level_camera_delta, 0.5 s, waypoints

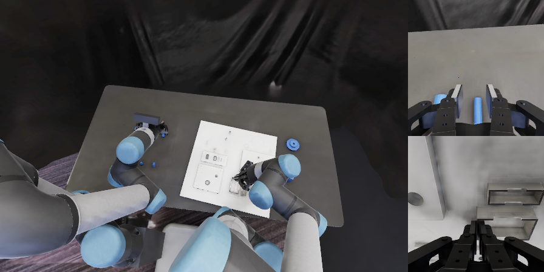R 164 913 247, -43 90 10, -23 0 -97, 3. L -185 817 457, 12 68 72, 98 2 -18, 28. Camera 951, 2 90 44, 100 -2 0

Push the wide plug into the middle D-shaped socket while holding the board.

R500500500500500500498 L427566542441510527501
